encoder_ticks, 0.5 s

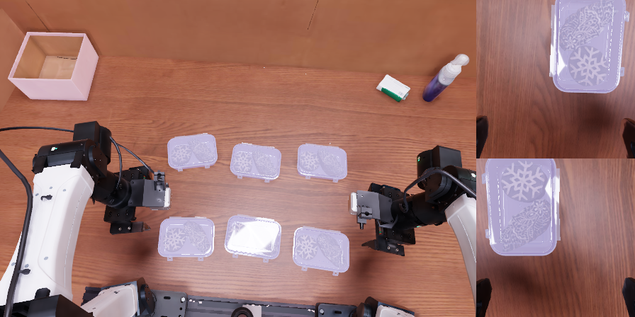R joints -11 77 59 -76 -18 -98, 204 -238 152, 0 32 -95, 100 -6 -2, 90. L joints 14 77 59 -76 17 100, 202 251 154, 0 -31 -95, -100 -9 3, 90. Camera 44 42 803, 41 2 -91, 8 -100 1
1921,2925,2718,1189,1842,929,90,2212,2927,2723,1178,2245,3181,90

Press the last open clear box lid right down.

1917,2913,2719,1190,1839,928,91,2214,2923,2726,1176,2244,3183,91
